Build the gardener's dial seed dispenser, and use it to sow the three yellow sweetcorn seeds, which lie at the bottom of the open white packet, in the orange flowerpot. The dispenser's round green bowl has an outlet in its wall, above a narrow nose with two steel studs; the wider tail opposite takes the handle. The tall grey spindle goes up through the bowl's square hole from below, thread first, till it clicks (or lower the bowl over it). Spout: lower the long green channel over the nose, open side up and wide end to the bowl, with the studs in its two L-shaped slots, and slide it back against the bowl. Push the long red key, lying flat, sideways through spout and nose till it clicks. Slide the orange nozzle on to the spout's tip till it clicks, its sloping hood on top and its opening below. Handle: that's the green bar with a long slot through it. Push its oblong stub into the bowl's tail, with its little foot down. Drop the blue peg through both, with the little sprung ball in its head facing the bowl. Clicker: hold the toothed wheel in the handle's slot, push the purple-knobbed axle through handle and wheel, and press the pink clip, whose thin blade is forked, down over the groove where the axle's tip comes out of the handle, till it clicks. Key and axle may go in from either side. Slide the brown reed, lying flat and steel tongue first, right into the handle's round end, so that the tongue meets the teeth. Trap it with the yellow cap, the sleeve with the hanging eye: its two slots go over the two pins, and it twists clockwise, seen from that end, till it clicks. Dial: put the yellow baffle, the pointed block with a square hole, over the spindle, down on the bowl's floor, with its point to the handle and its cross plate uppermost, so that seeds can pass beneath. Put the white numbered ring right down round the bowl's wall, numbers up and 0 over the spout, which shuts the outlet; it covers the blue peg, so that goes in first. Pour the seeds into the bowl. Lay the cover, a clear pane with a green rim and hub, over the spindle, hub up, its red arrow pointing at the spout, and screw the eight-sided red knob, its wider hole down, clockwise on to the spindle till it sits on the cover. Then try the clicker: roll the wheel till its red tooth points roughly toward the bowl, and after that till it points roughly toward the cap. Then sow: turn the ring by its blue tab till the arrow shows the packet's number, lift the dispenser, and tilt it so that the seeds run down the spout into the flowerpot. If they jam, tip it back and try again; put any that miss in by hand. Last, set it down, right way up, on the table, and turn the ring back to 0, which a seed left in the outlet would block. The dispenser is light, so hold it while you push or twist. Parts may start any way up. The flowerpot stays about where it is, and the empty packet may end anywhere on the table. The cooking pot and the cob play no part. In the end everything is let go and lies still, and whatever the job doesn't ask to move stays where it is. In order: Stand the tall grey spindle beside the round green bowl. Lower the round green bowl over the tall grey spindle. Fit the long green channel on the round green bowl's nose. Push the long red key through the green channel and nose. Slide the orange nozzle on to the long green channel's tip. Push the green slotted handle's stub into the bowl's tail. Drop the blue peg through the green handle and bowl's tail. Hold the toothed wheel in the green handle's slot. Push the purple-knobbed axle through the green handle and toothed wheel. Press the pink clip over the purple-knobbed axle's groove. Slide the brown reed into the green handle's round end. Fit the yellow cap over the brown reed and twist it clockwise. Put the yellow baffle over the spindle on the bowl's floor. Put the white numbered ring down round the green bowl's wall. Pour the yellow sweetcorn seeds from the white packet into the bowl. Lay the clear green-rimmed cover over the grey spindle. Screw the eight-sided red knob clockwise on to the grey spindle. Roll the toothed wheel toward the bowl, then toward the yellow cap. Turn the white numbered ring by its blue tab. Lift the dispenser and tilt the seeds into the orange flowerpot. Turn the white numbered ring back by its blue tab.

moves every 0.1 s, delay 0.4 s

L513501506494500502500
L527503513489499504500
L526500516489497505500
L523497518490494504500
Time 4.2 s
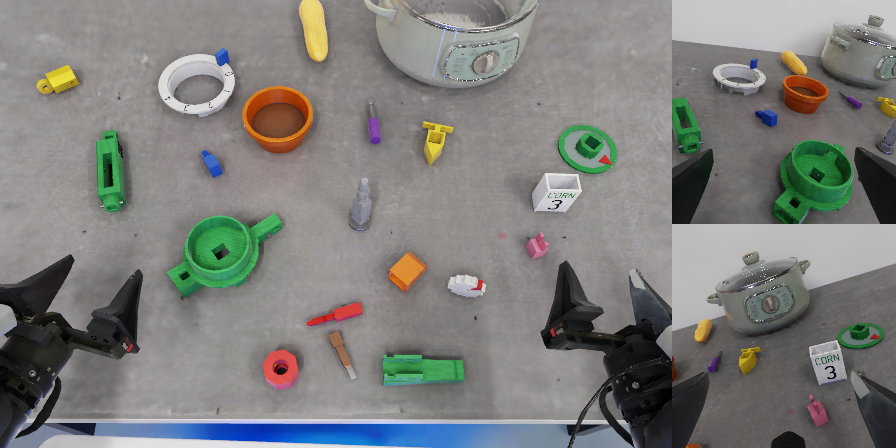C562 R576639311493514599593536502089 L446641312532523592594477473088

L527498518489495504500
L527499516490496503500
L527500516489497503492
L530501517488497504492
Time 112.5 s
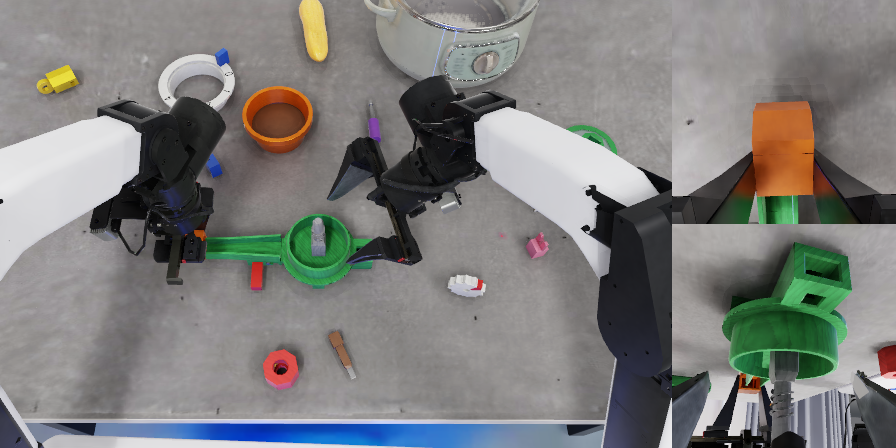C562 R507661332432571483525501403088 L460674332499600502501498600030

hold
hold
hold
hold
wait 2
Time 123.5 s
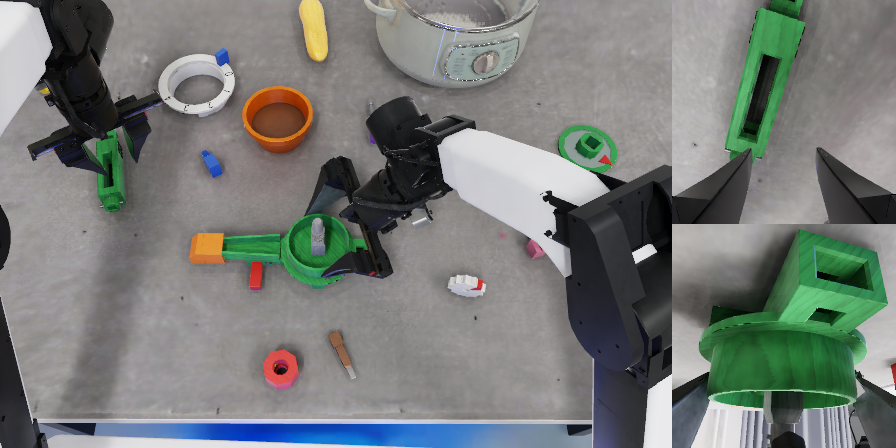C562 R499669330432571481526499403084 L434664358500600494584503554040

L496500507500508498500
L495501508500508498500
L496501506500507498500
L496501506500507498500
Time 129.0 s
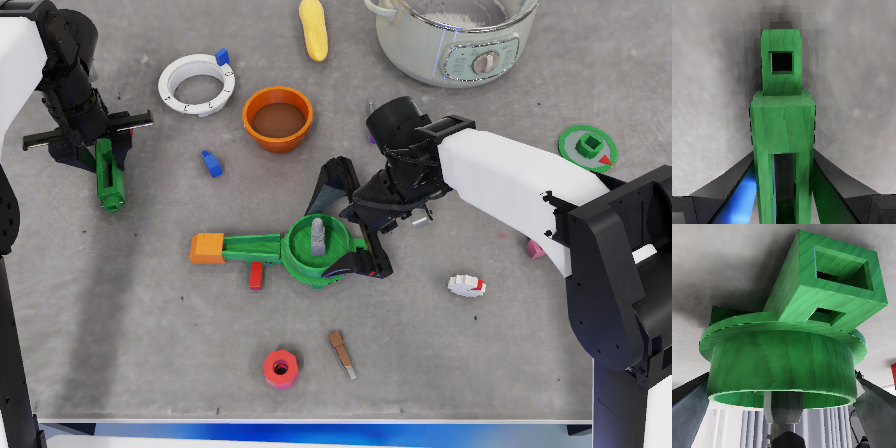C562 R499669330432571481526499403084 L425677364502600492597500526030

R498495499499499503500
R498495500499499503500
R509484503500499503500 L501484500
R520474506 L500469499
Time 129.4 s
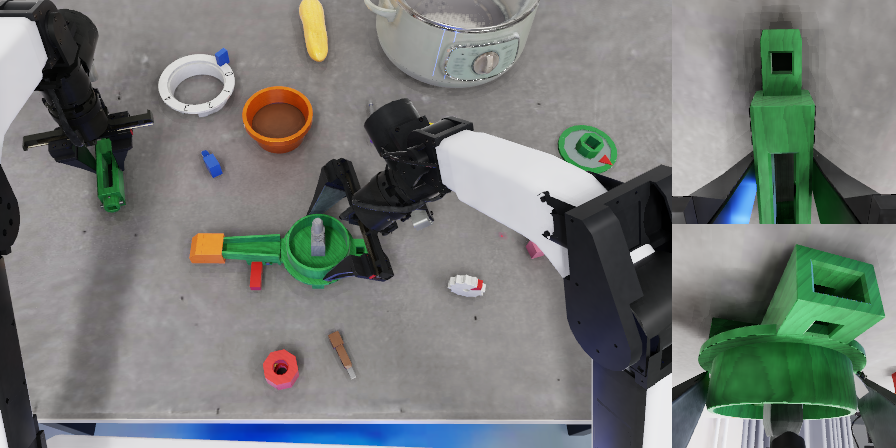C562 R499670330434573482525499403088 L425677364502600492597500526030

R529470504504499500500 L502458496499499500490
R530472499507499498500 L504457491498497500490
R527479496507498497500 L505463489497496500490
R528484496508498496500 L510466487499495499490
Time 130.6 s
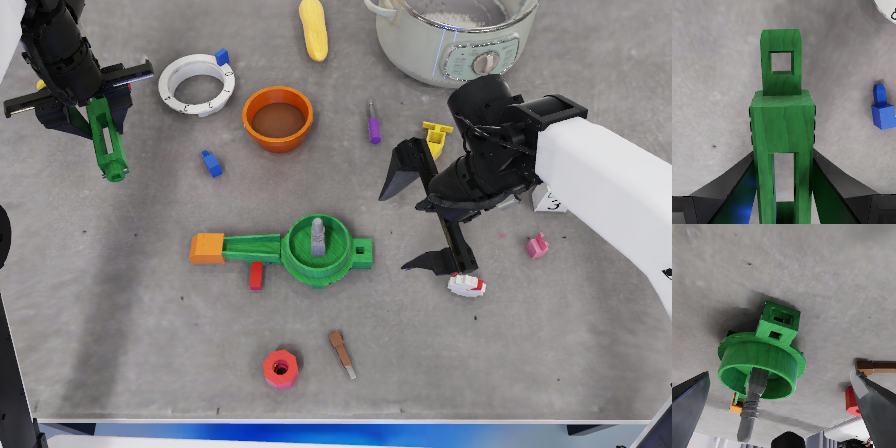C562 R524657329447585498526514405088 L436650360502600499593498536030

R529486496511498493500 L532497479497490500490
R518490498508498496500 L520497485498492500490
R518491497507498496500 L519497485499492500490
R523490495508497494500 L522498483499490501490
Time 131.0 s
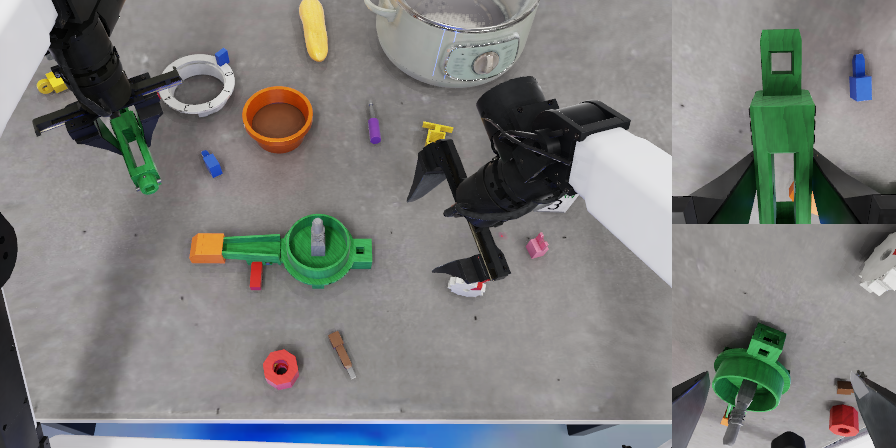C562 R533654327455589506529521407088 L446649354504600496589498545030

R529486496510497492500 L531497479499490501490
R518490497507497495500 L520497486499492501490
R518491496507498495500 L518498487500491500490
R522490495508498494500 L521498484500490500490
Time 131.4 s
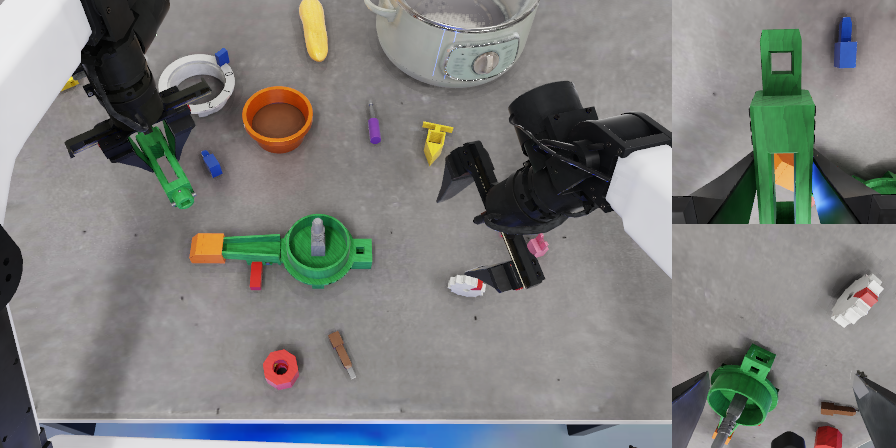C562 R542652325463592514532527409088 L455649348505600494585499553030

R529487496510497492500 L531497479499490500490
R518491498507497495500 L519497486499492501490
R518491497507497494500 L518498486499491501490
R523489496508497493500 L521498484499490501490
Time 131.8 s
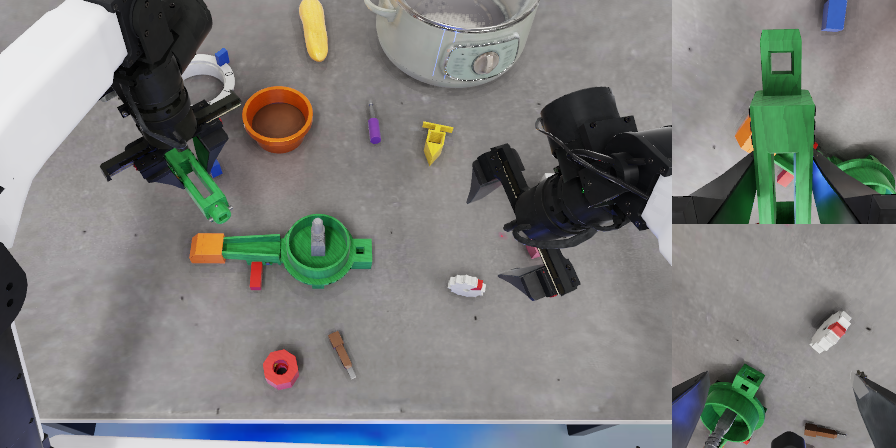C562 R551649324472594521536531412088 L465649342506600495579499561030

R530486496510497491500 L530498479499490500490
R518491497507497494500 L518498486499492500490
R517491497506497494500 L518498487499491501490
R522490497508497492500 L522498485500490501490
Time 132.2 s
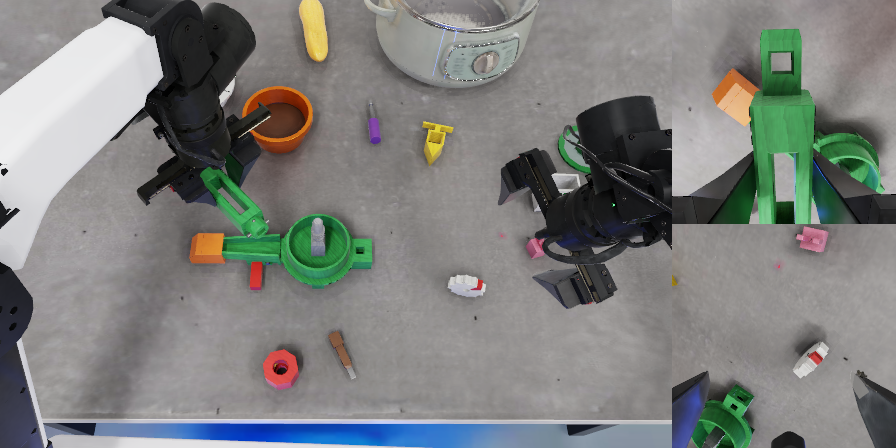C562 R560647322481594529540535415088 L475649337506600495573499568030

R529487496510497490500 L530498480500490501490
R518490499507497493500 L518498487500492501490
R506493502504497498500 L516498488499491501490
R499495502503498501500 L521498486499490501490
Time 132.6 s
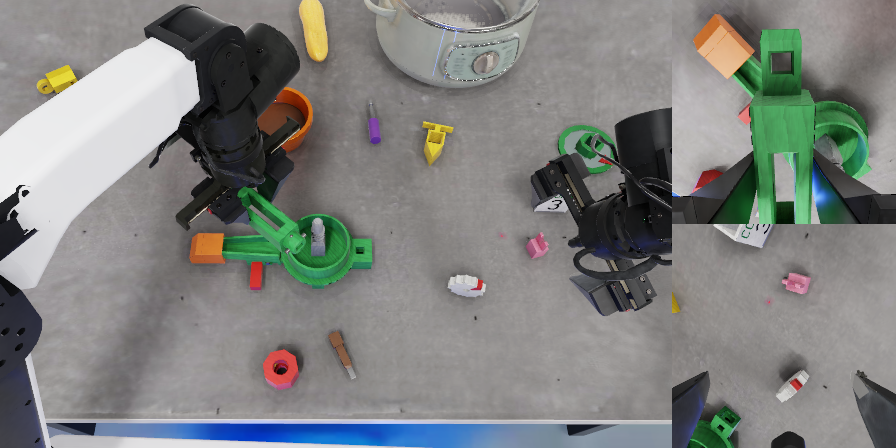C562 R569644320490593536545537418088 L485649331507600495567499575030

R498495502503498501500 L530498481499490501490
R497495502503498501500 L518498488500492501490
R497495503502498501500 L516498489500491501490
R497495503502498501500 L521498487500490501490
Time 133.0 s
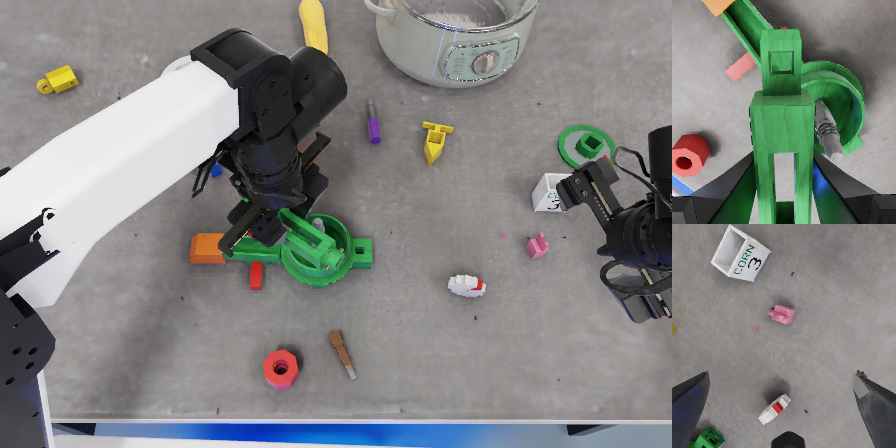C562 R575643319498591540549536421088 L495649325508600496559499580030

R497494502503498501500 L530498481499490501490
R497494502503498501500 L517498487499492501490
R498495502503498502500 L515500489499491502490
R498496502502498502500 L520501487499490502490
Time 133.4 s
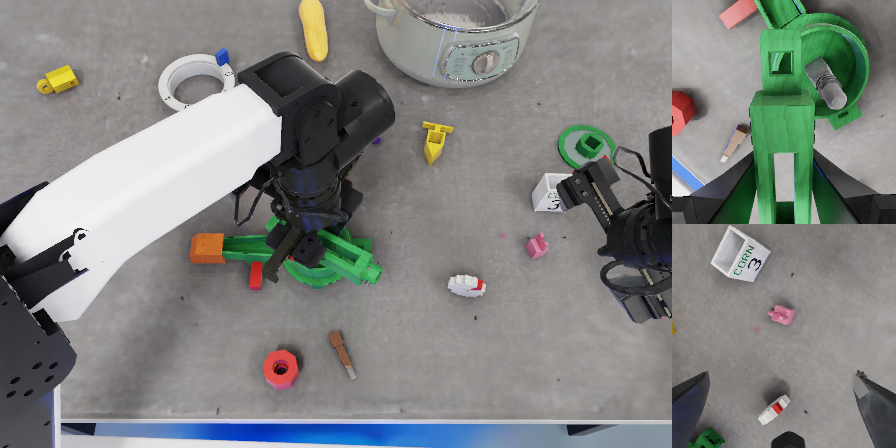C562 R575643319498591541549536421088 L505649319509600496551499586030

R497495502502498502500 L529503481499490501490
R496495502502498502500 L516502487499492502490
R496494502502498502500 L511511492500492502490
R496494502503498502500 L512520493500491502490
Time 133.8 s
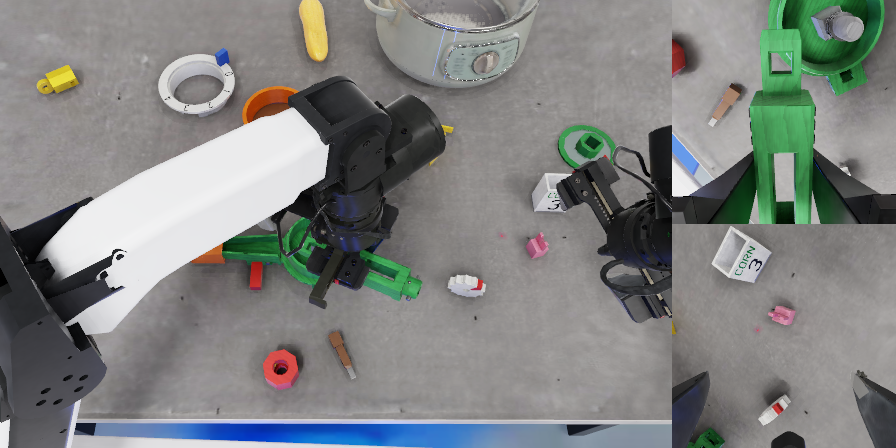C562 R575643319498591541549537421088 L515649314510599497543499590030

R496494501503498502500 L517527489500491501490
R496495502503498502500 L513529492500493501490
R496496502502498502500 L506527497500494501490
R496495502502498502500 L502524501500495501490
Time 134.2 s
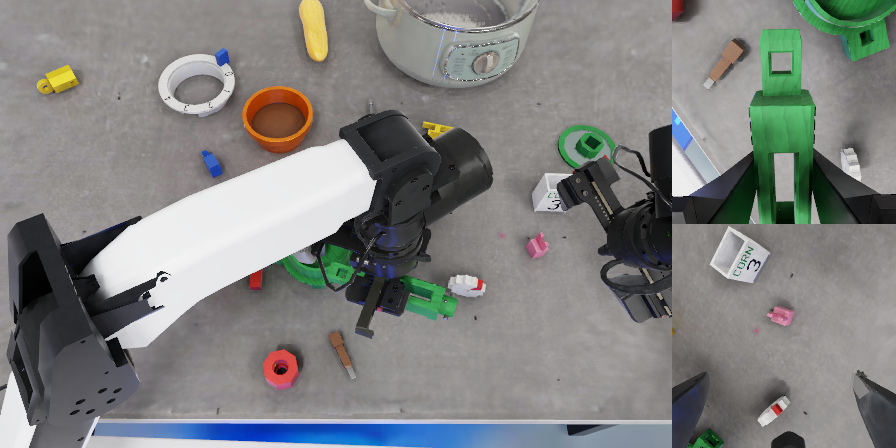C562 R576643319498591540549536421088 L523653309510599497535500594030

R496495502502498502500 L501519501500497501490
R496494502503498502500 L500511500
R496494502503498502500 L498509500
R496494502503498502500 L497509500
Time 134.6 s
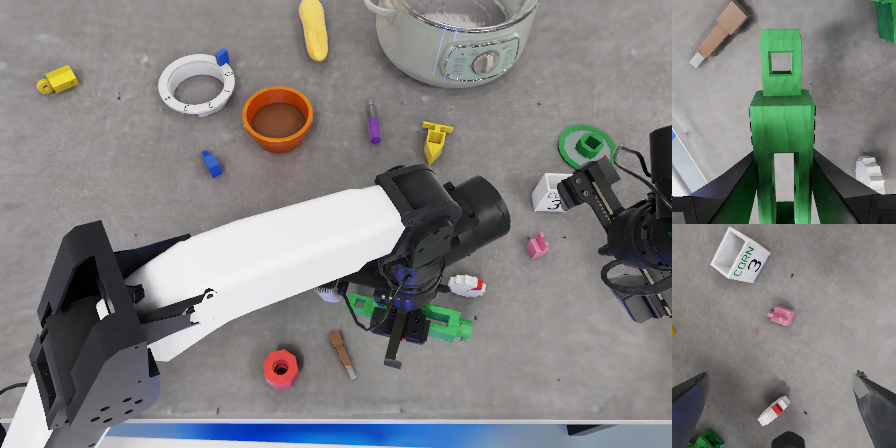C562 R575643319498591541549536421088 L528664305511599497528500596030

R496495502502498502500 L496510500500498502490
R496495502502498502500 L497509501
R497496502 L497507501
R498496502 L497507501
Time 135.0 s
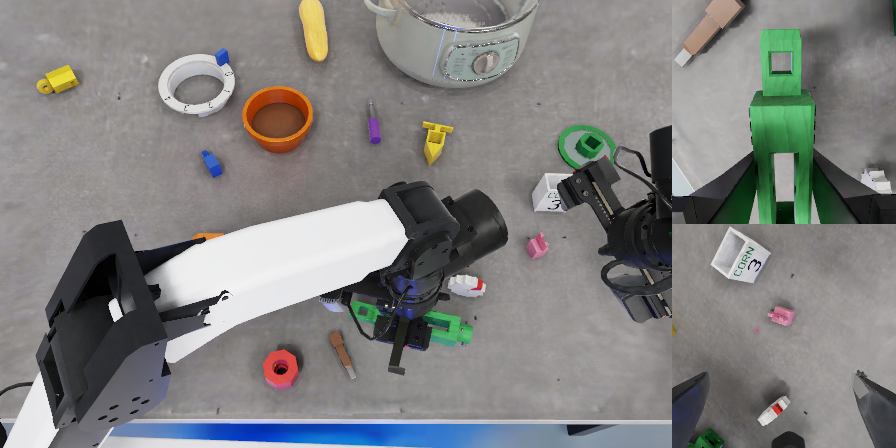C562 R575643319498591541549537421088 L529669305511599497526500596030

R498496502 L496508500
R499497501 L496506500
R499497501 L496503500
R499497501 L496501501
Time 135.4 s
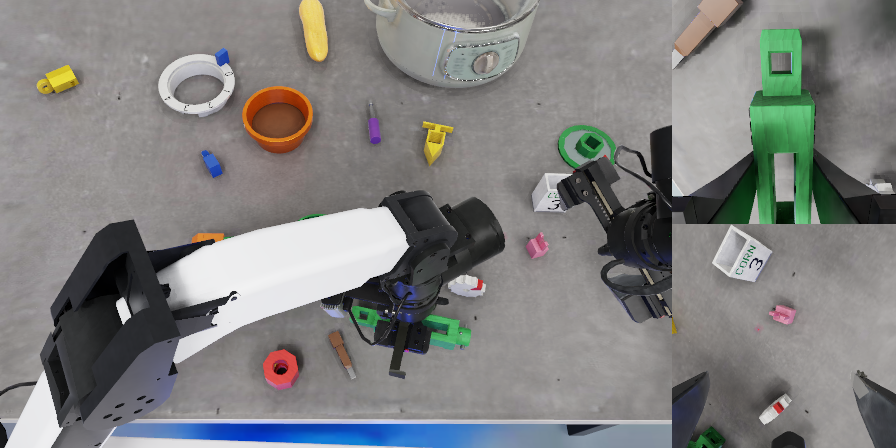C562 R575642319497591541549537421088 L530672305511599497525500597030

R499497501 L495500501
R499497501 L495500501
R499498501 L495500501
R499498501 L495500501
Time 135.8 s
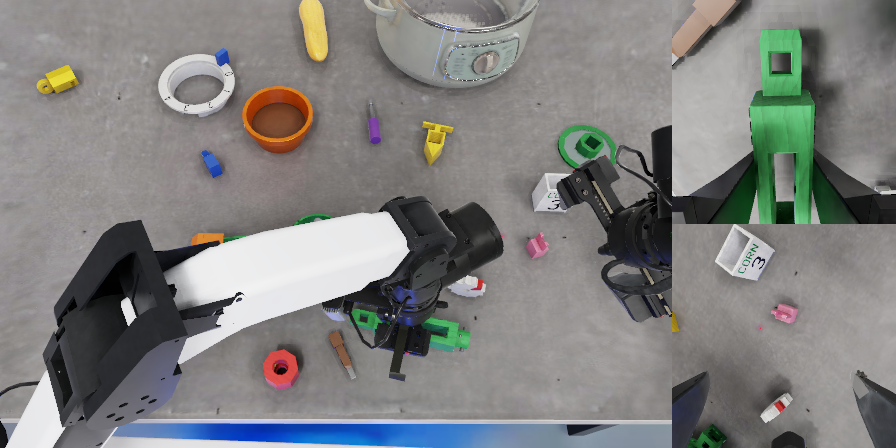C562 R575642319496591541549538421088 L530674305512599497525500597030

R499498501 L495500501
R499498501 L495500501
R500498501 L495500501
L496500501
L497500501
L498499501
hold
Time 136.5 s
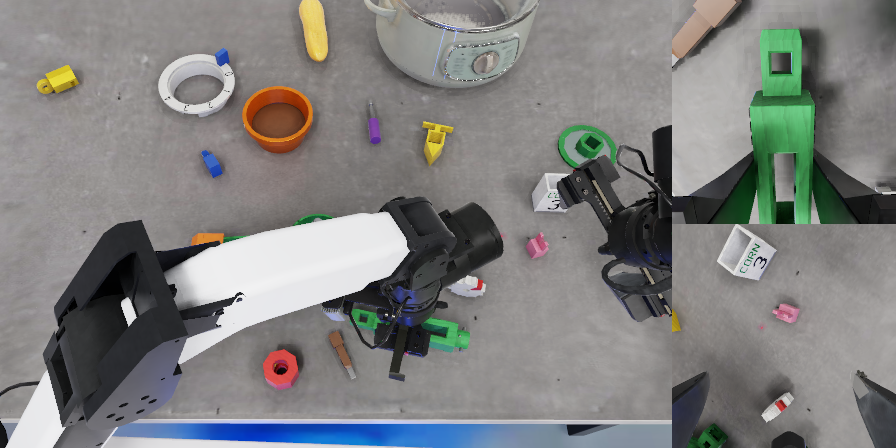C562 R575642320496591542549538422088 L529674305511599497525500597030

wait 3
L500502501
L500506500
L500508500500500501490
L500507500
L501506500
L501506501
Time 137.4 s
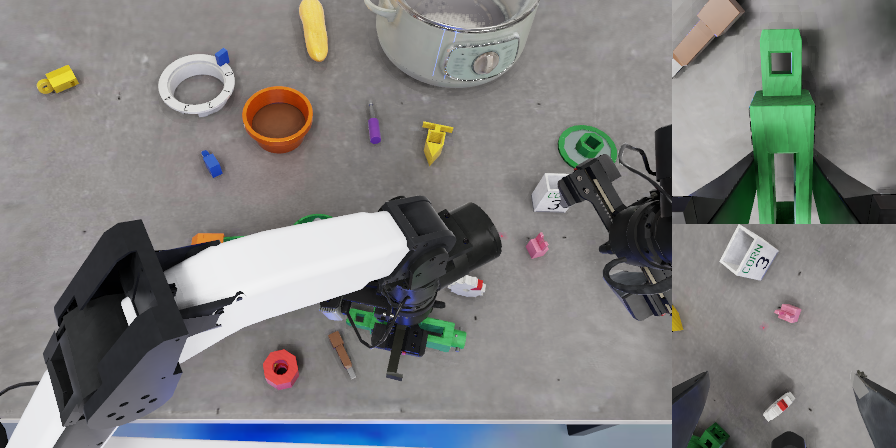C562 R575641320496591542549539422088 L528674305510599497525501597030

L501505500
L500504500
L500503500
L501502500
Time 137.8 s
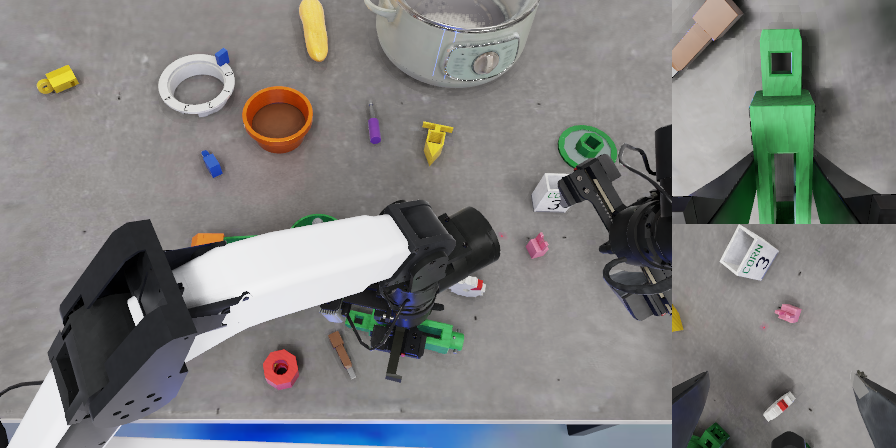C562 R575641320496591542549539422088 L528676305508600497525501597030

L500502500
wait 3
L500501500501500500514
L500501500500500500512
L500501500500500500510
hold
hold
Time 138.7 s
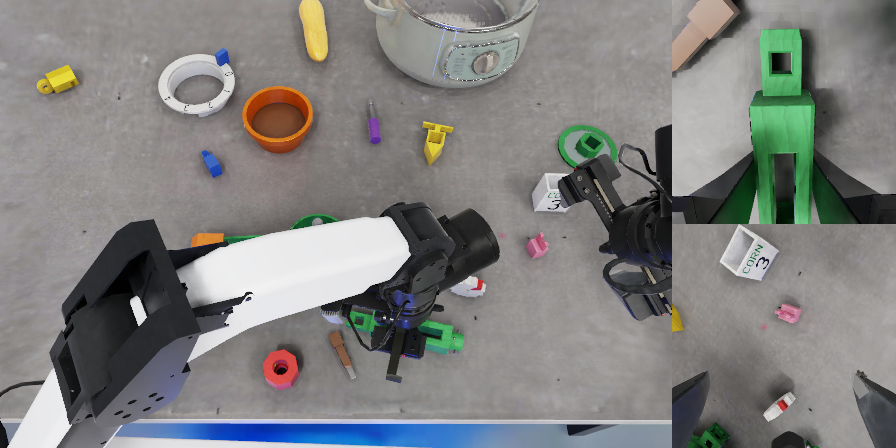C562 R575641320496591542549539422088 L528677305509600497525501597030

hold
R487507495496506501500 L498486500
R476514489492512503500 L496471500
R473517486490516503500 L485465502502500500500
R477518485490518503500 L474470503503500500500
R484514488492515502500 L474481504503500501500
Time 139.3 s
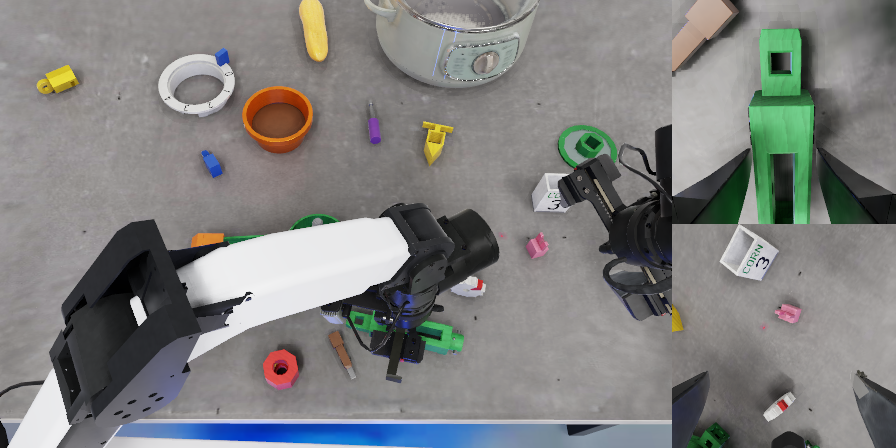C562 R574641320496591542549539422088 L528677305509600497525500597040

R486513488492513501491 L472488506504500501500
R484513488492513500491 L468490506505501501500
R482513487492513500494 L465488508506501500500
R483512488493514500488 L465488509507501499500
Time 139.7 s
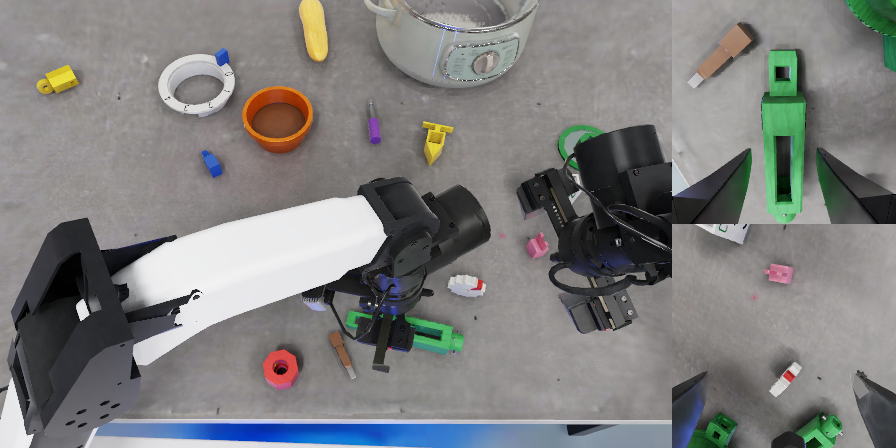C562 R563646316497594534535532412088 L523665306510599500523498597040

R483512488492515500489 L465489509507500499500
R484512488492514499494 L465489509507500499500
R484513488492514499488 L465489509507501499500
R483513487493514499488 L465489509507501500500
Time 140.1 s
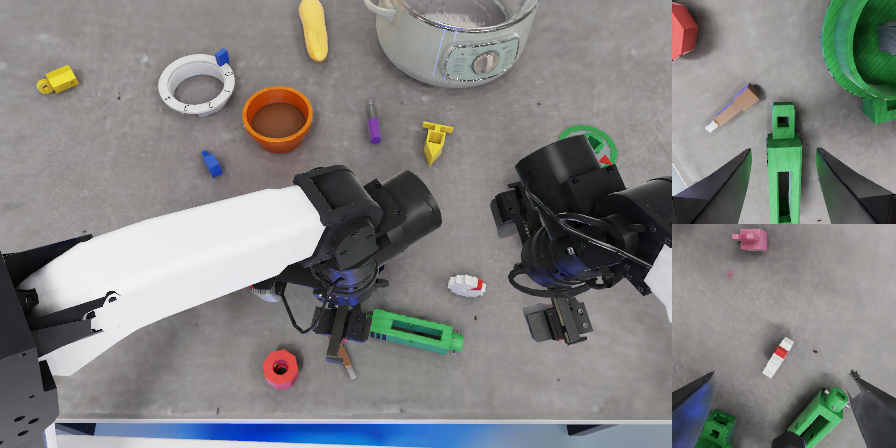C562 R556650313499597526522525406078 L510661308510599506523492597040

R483512487493514498493 L465489510507501500500
R483512487492514498488 L465489509506501500500
R484513487492514498489 L464488509507501500500
R484513486492514498493 L465488509507501500500
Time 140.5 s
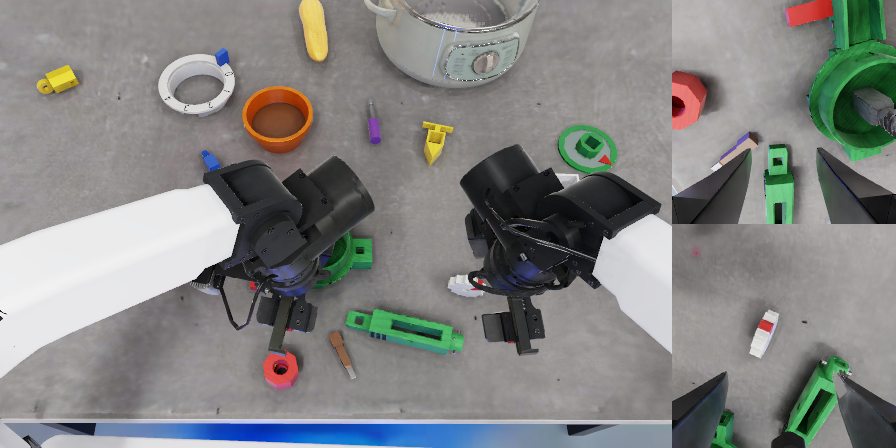C562 R547655310501598518507517402062 L497656311511598513521484597040

R483512485492514497495 L465489509507502500500
R483512485492514497500 L465489509507502500500
R483513485492514497500 L465489508507502500500
R491509488494510498500 L465488508507501499500
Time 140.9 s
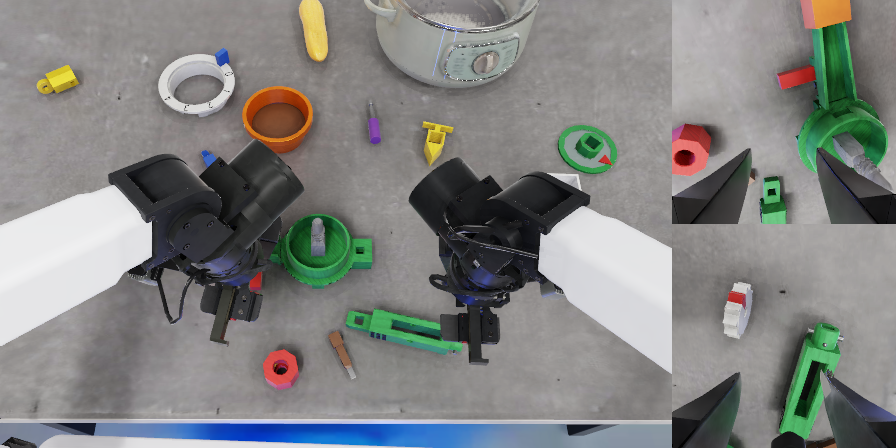C562 R540659307504599510492510401049 L483652314512597520520477595040

R499504492496505498500 L466488508506502499500
R504501494497502498500 L469489507506502499500
R504501494497501498500 L481492505504503500500
R505502494497501498500 L485493504504503500500
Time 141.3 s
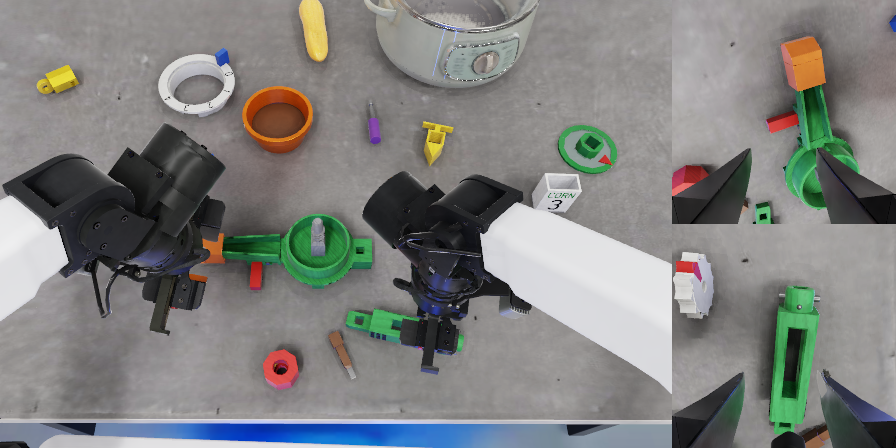C562 R532663304506600502478504403045 L468648318512595529519469593040

R504502495497501498500 L486493504504502499500
R505502495497501497500 L485493504504502499500
R504502494498501497500 L489494504503502499500
R505502494498501498500 L491495503503502499500
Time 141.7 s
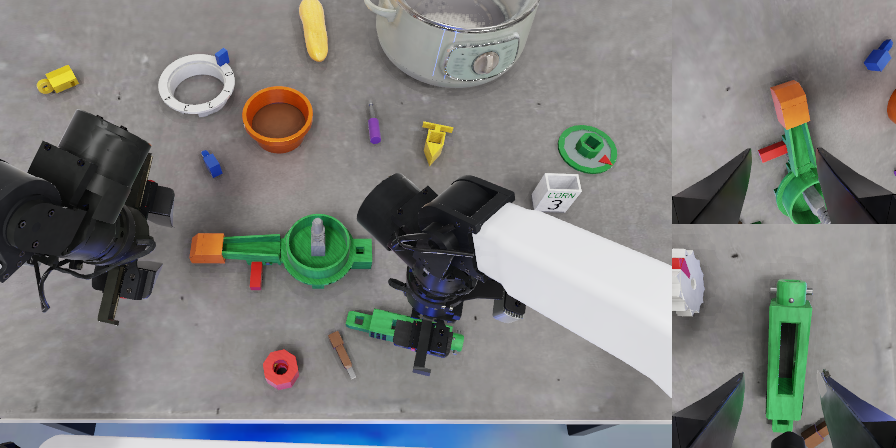C562 R531663304506600501476503403045 L458644320513593534518464592040

R505502495498501498500 L493496502503502499500
R505502495498501498500 L494496503503502500500
R504502495498500498500 L495496503503502500500
R504502495498500498500 L494495503503501500500
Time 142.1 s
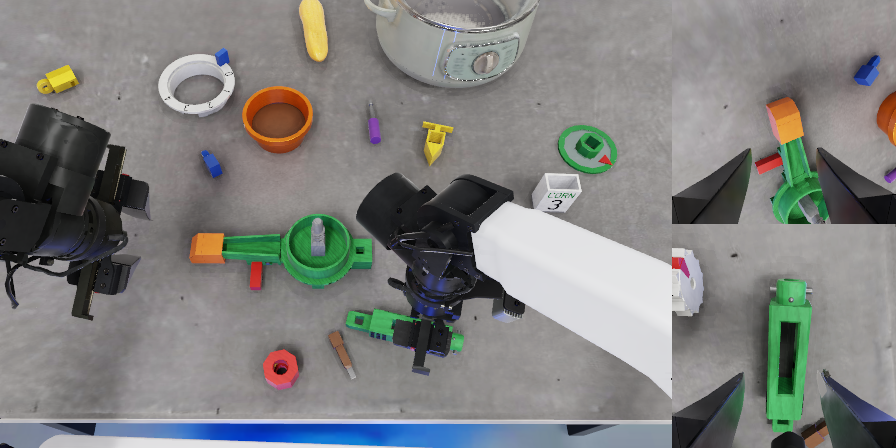C562 R531663304506600501475502403045 L452643321513592537518461590040

R504502495498501498500 L495495503503501499500
R504502495498501498500 L498496503
R504502495498500498500 L500497502
R504502495498500498500 L501498502
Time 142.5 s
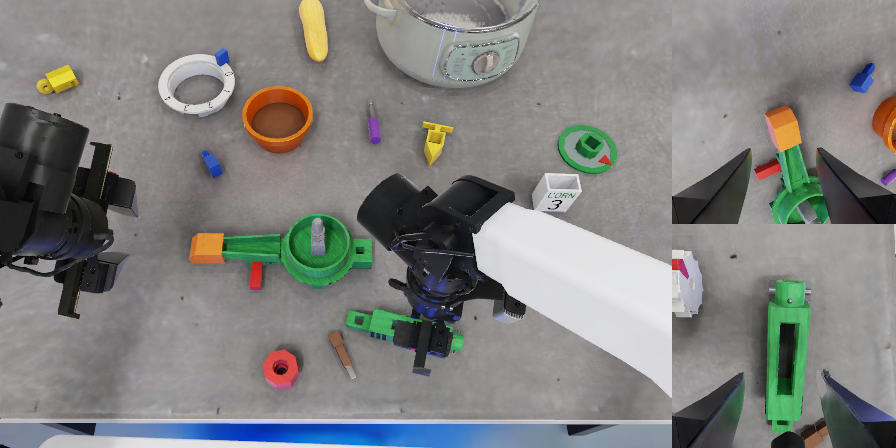C562 R531663304506600501475502403045 L449642322513591538518460590040

R504502495498500498500 L501498502
R504502495498501498500 L502497501
R504502495498501498500 L502497501
R504501496498500498500 L502497501
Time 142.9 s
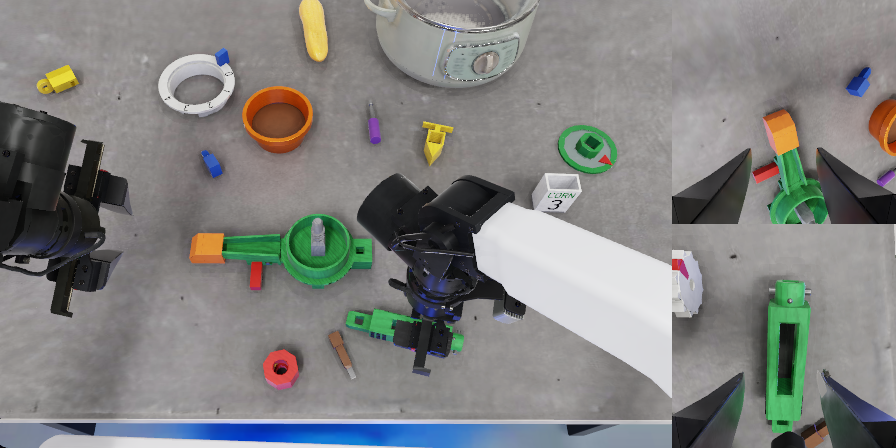C562 R531663304506600501475502403045 L448641322514591539518459589040

R504501496498500498500 L501498502
R504501496498500498500 L502498501
R503501496 L501498501
R503501496 L501498501
R502501497 L501499501
R502501498 L501499501
R502501498 L501499501
R502501498 L501498502
R501501498 L501498502
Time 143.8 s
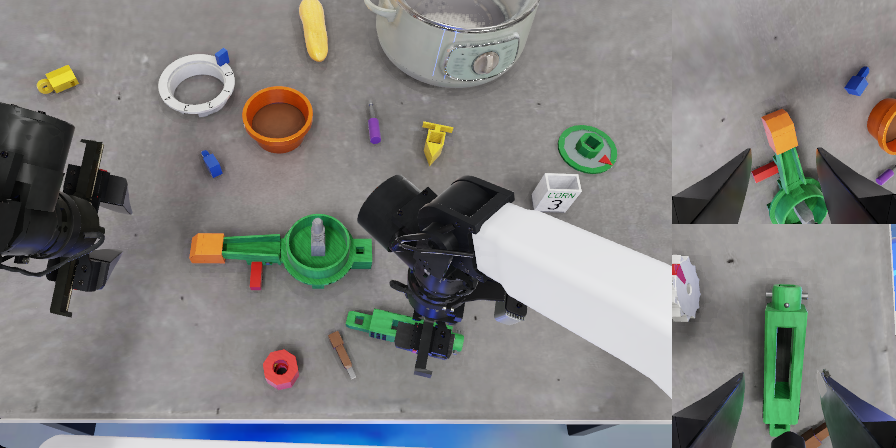C562 R532663303507600500475502403045 L448641322514591539518458589040

R501501498 L501498501
R501501499 L501499501
R502501499 L501499501
R501501499 L501498501
R501500499
R502500499
R502500498
R501500499
hold
R502510499
R503519499
R503519499
R501515501
R501513501
R501513501499501500500
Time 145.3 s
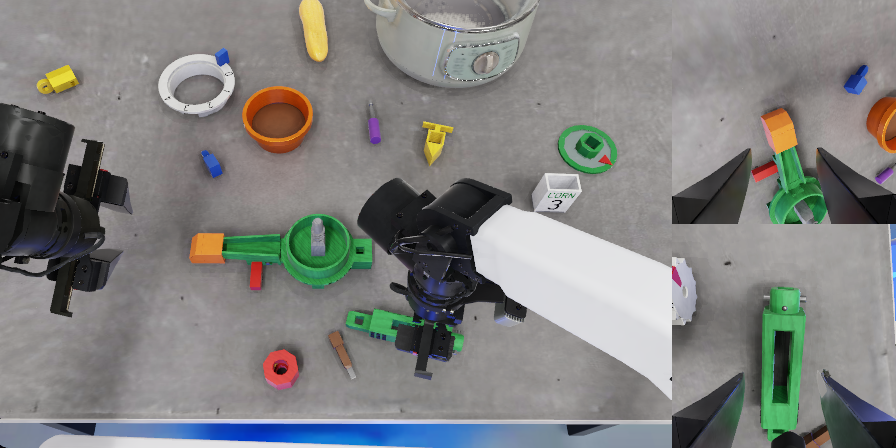C562 R532665302508600499475501403045 L448641322514591540519458589040

R501510500
R501507500
R501506499
R501508499
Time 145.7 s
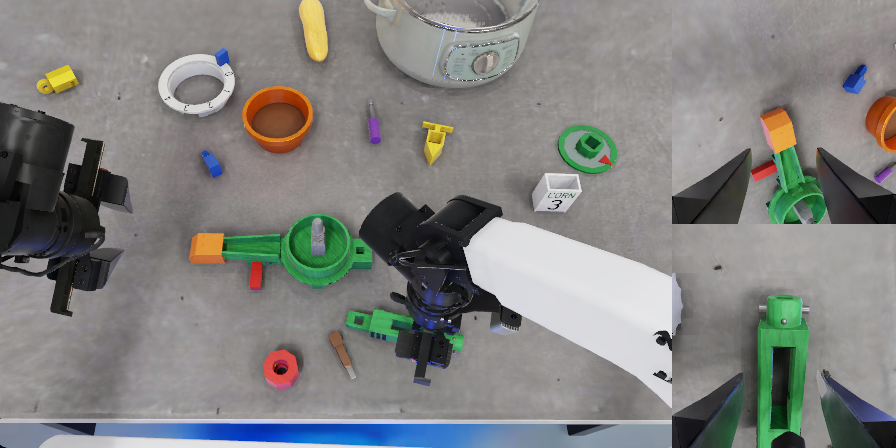C562 R533671302508600499475501403045 L448641322515590540519458589040

R501509499
R500508500
R500505500500500500460
R500503499500500500460
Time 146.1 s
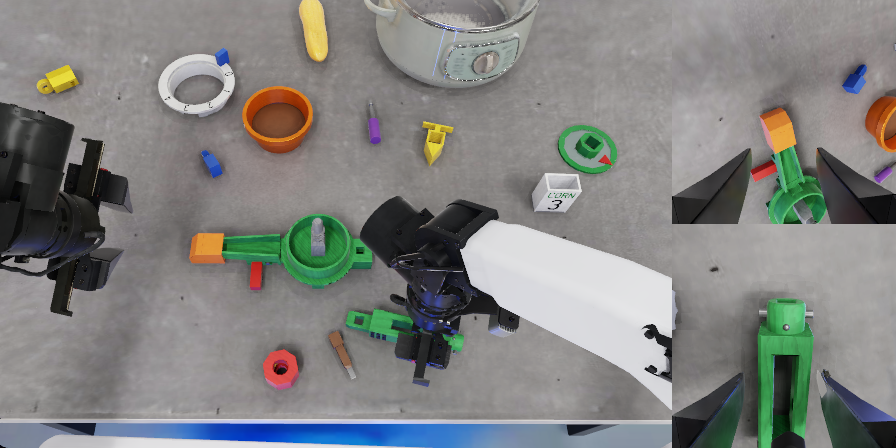C562 R533673302508600498474501403045 L448641322515590540519458589040

R501502499500500500470
R501502499500500500471
R501502499500500500471
R501502499500500500471
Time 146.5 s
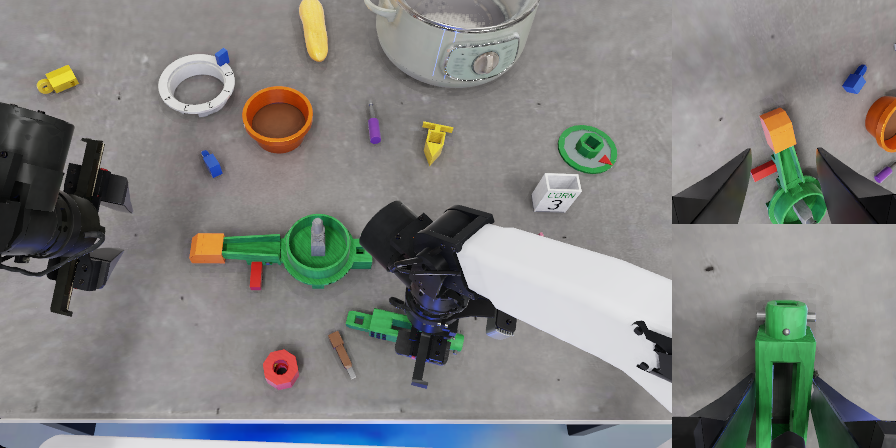C562 R533675302508600498474501403031 L448641322515590540519458589040

R501502499
R501502499
R501502499
R501502499
R501502499
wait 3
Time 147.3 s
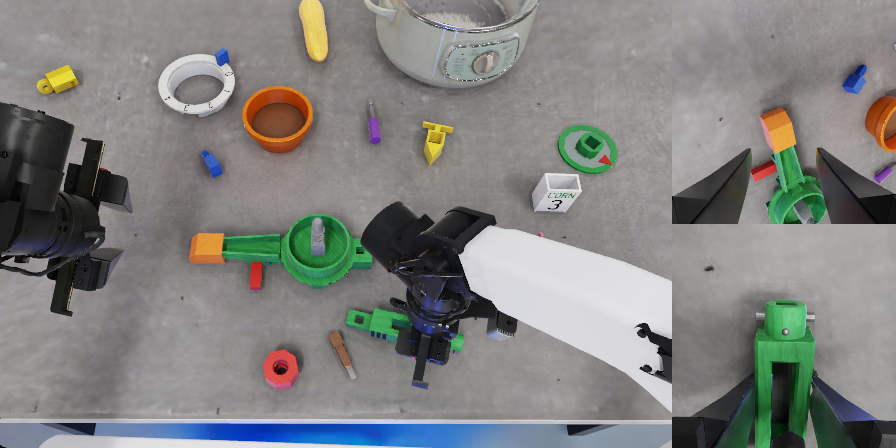C562 R533675302507600499474501403030 L448641322515590540519458589040

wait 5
R501491500 L514506503496499496500
R501480500 L528511506493499492500
R501473500 L532514507491498490500
R503468507500498501490 L532513507491496490508
R506467511500497500490 L534514507490496489508
R507469512500496500490 L533513507491496490505
R511478520500494501490 L532513506490496490517
R516486529500492501490 L533513507490496490516
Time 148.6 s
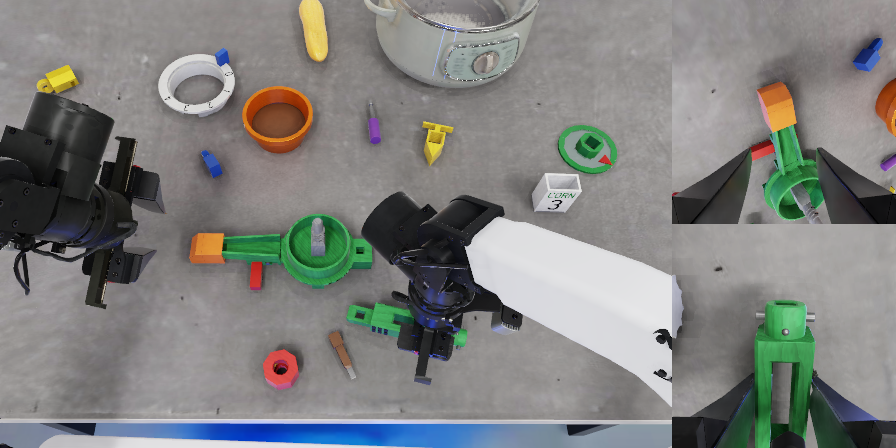C562 R533670303507600499474501403030 L458645324522592532515464592042

R516491533500491501490 L533514506490496491509
R514496532500490501490 L534513506489496491517
R514500532500489502490 L534513506489496491516
R514501532501490502490 L532513506489496491509
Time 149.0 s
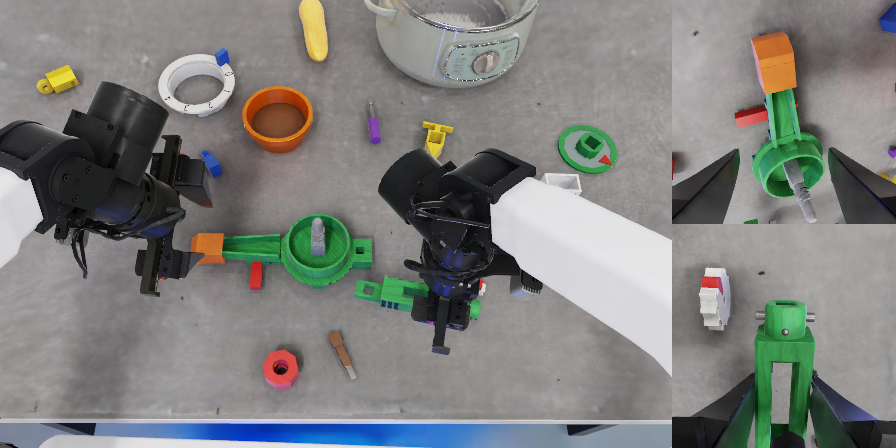C562 R536661310506600499479501402030 L470650327533592522509474596059

R510509527502491502490 L531514505488496492509
R505515520502493501490 L529511505489497492508
R502517514501495501490 L525511503490497494505
R502514512501496501490 L520509502492497495500
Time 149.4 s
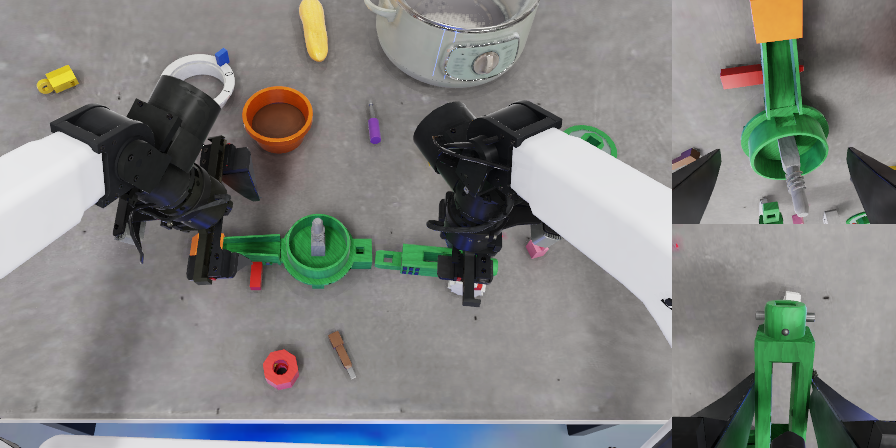C562 R543661322505600499489499401030 L483655329542590511504486599079

R501508510501497501490 L513507501494498497500
R498506507 L506505500496499498500
R495505504 L501503499497499500500
R494505504 L500502498
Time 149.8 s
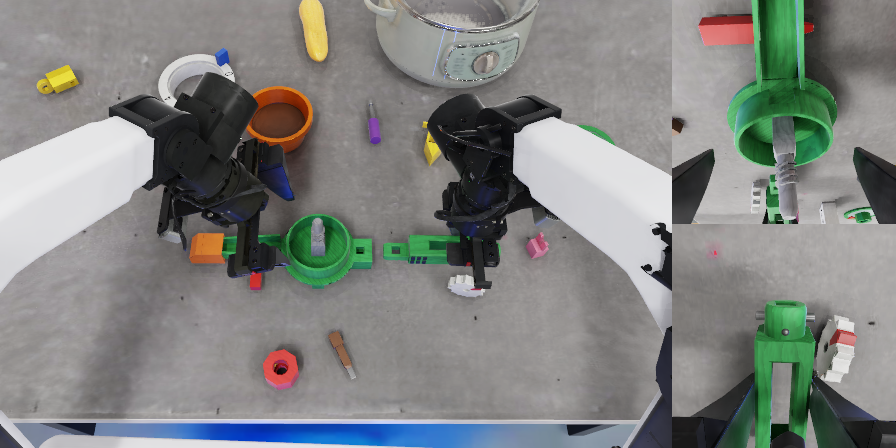C562 R546668328504600499497499400030 L493659331549587503500497600087

R494505503 L499503498
R495504503 L499504497
R495504503 L499504497
R495504503502500501490 L499503498
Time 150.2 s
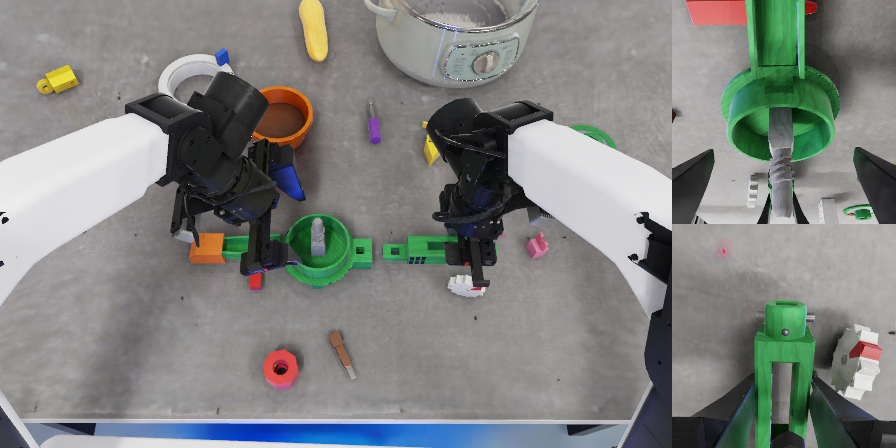C562 R545672330504600499499499400030 L496660332551586501500499600087

R496501503 L499503498
R497498503 L499504498
R497498503 L499504497
R497498503 L499504497
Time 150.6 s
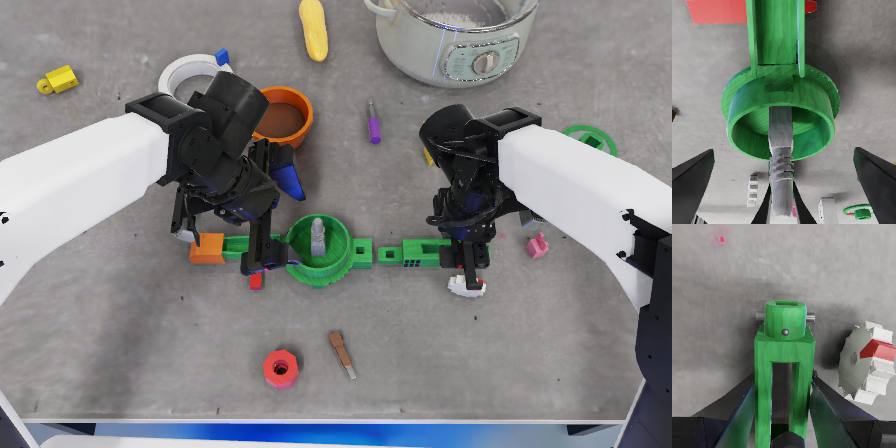C562 R544675330504600499500499400030 L496660332551586501500499600087

R497498503 L499504497
R498498503 L498504498
R498498503 L498503498
R498498502 L498503498
R498498502 L499503498
R498498502 L499503498
R498498502 L499503498
R498498502 L499503498
R498498502 L499503498
R498498502 L499503498
R499498501 L499502498
